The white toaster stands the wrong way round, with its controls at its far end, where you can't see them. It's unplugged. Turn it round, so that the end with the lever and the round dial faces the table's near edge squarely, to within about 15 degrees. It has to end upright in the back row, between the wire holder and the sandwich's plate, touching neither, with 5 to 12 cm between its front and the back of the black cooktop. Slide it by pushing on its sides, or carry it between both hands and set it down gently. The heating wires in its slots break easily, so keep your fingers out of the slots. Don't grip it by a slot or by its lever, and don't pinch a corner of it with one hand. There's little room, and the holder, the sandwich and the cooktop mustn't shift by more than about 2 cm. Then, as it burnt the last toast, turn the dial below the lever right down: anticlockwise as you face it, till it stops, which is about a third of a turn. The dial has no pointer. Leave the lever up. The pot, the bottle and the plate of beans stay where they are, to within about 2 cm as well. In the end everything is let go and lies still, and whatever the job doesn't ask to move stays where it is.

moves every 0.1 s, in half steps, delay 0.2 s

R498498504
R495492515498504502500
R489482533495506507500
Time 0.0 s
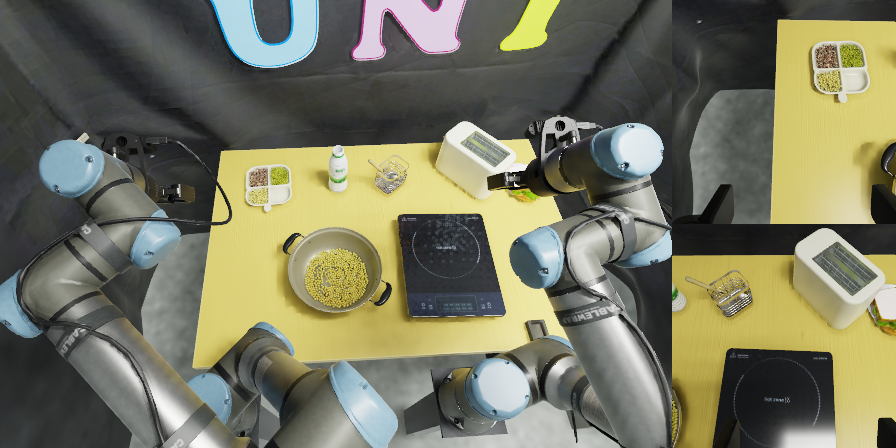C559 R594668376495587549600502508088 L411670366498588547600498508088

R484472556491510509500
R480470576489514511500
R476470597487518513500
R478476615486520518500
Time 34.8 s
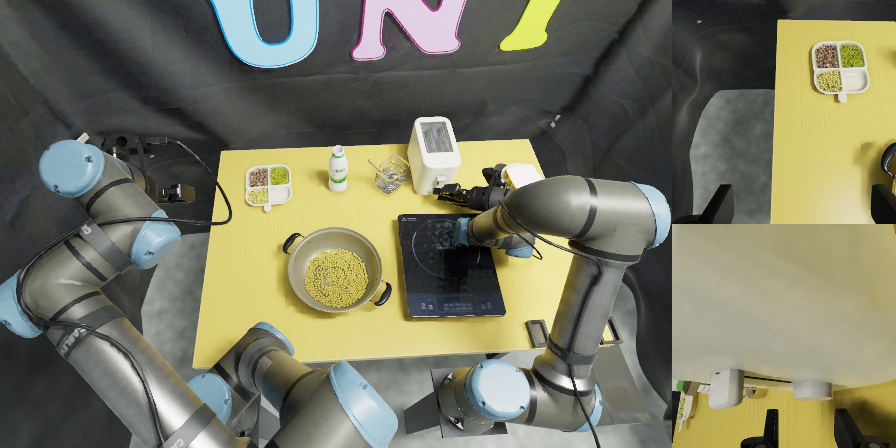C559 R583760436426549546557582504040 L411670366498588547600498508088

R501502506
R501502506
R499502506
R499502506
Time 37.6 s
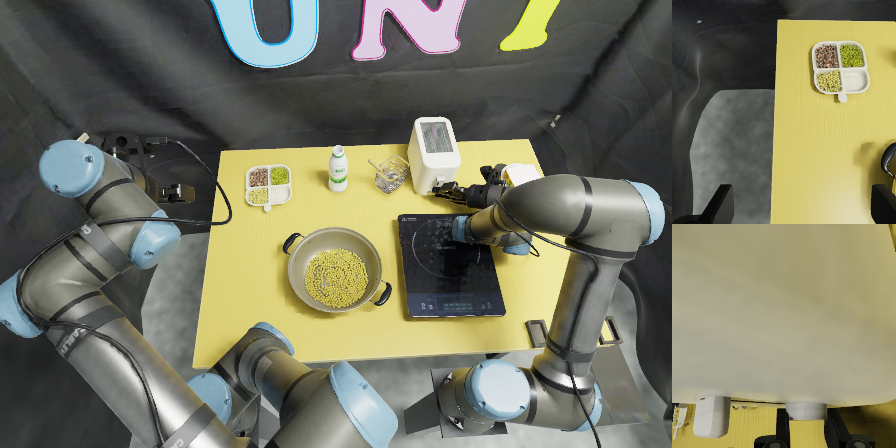C559 R582761439428552547560580504027 L411670366498588547600498508088

R500496500504500461490
R500498500504500461490
R502498500504500461490
R502498500502500462490
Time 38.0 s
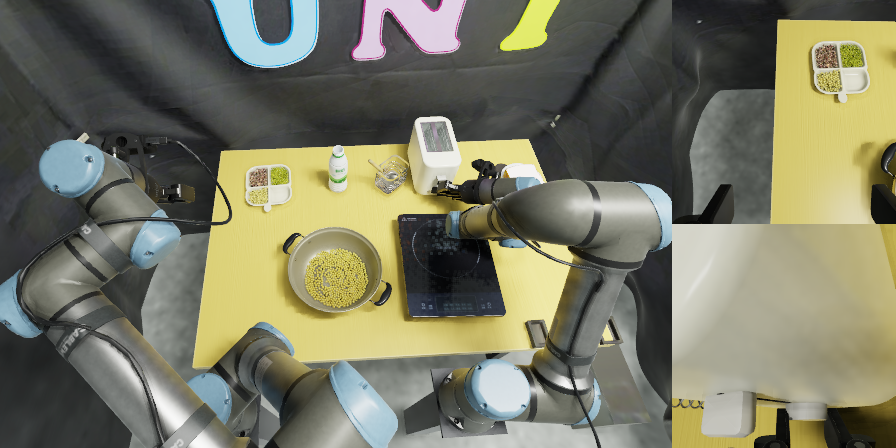C559 R583761439444567548578562505027 L411670366498588547600498508088

R502498500502498462490
R500498500502498462490
R500498500504500459490
R500498500504500459490
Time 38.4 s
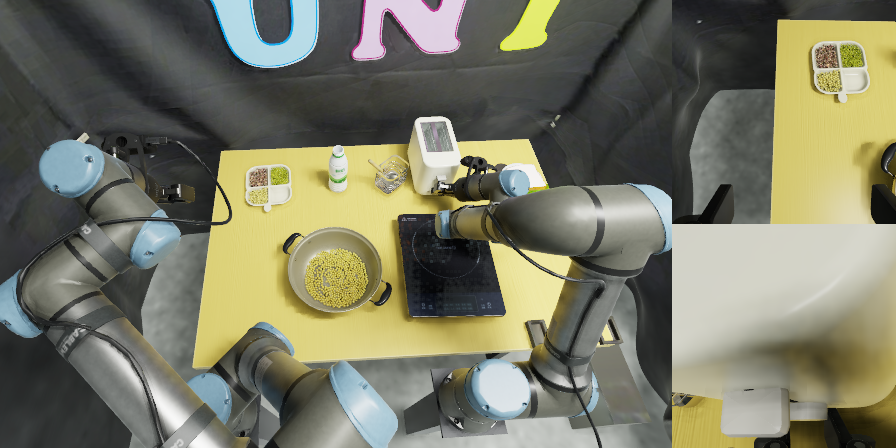C559 R583761439462578549591541506027 L411670366498588547600498508088

R500498500504500461490
R502496500502500462490
R502498500502500462490
R502498500502500460490
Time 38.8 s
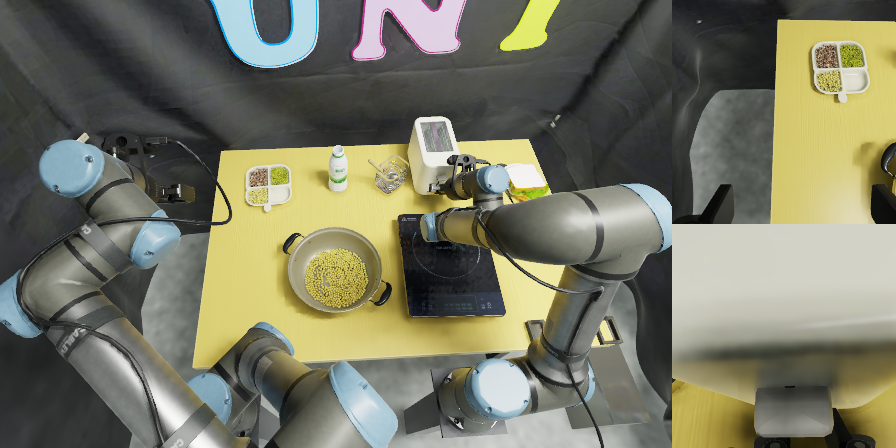C559 R584761439482585550598517506027 L411670366498588547600498508088

R502498500504500461490
R502496500504500461490
R502496500504500461490
R502496502502500460490
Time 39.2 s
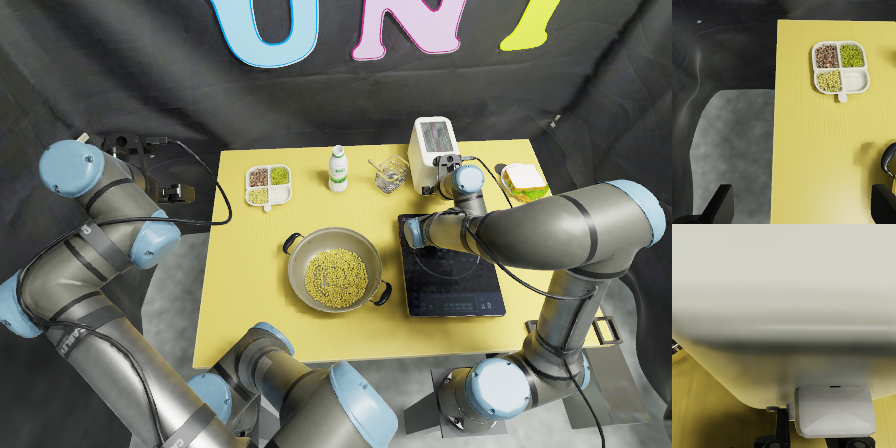C559 R584761439504585552599492506027 L411670366498588547600498508088

R502496502502500460490
R502498502502500462490
R502498500504500461490
R502498500504500461490
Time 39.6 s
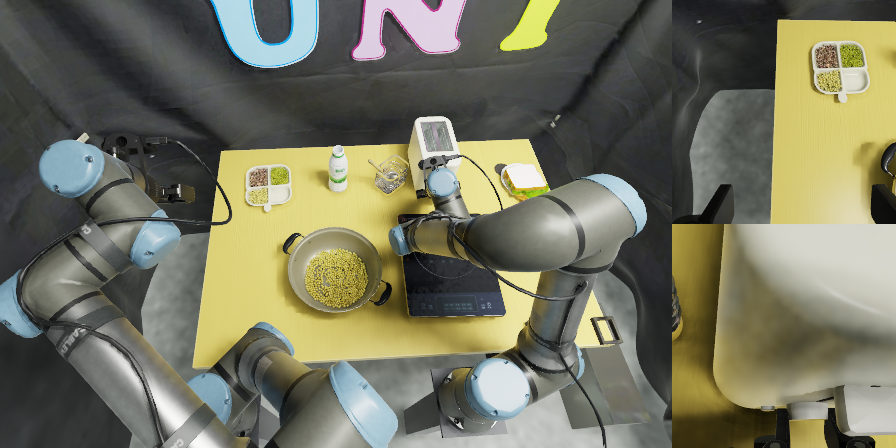C559 R585761439525581553594467506027 L411670366498588547600498508088

R502500500504500459490
R502502500502500460490
R500502502502500460490
R500502502502500462490
